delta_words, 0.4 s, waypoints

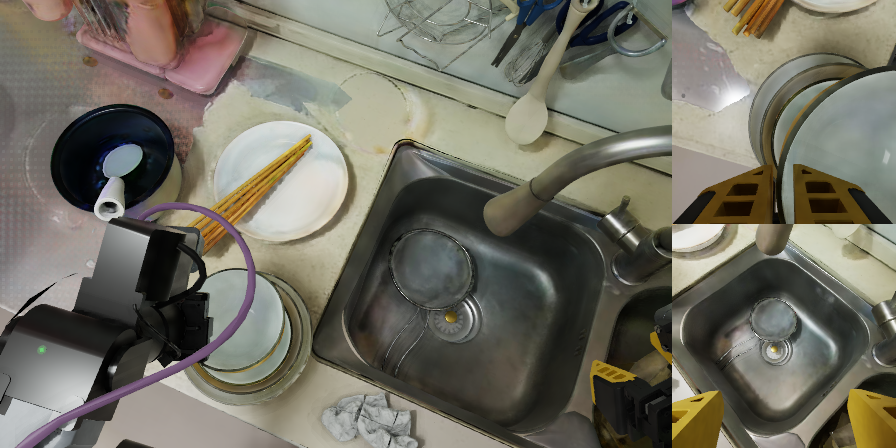R 303 585 79, -29 70 65, 92 0 40, 63. L -164 638 131, 6 94 32, 100 -4 -8, 7. Camera 809, 1 94 35, 100 -1 0

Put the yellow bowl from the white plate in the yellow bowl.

R up 1 tipaway 0 open 1 L left 2 down 4 near 4 tipaway 3 tipright 1 close 7
